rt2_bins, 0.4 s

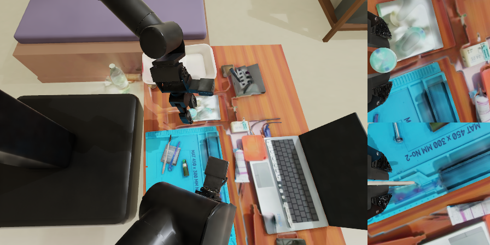R 418 -232 84, 20 1 -98, 92 -35 18, 8. L 378 113 55, 32 -9 -94, -27 -96 1, 39. Camera 335 -202 714, 1 39 -92, 100 -3 0

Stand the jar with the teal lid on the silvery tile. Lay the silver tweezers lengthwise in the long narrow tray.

0 152 128 118 115 115 181 248 162 159 126 128 128 128 177
